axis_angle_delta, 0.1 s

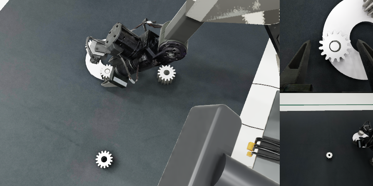R 461 125 28, 61 12 -78, 20 -98 0, 65. Camera 253 363 659, 15 -33 -93, -90 -43 0

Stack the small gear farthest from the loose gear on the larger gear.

position: 0.0 0.0 0.0; gripper: 6.2
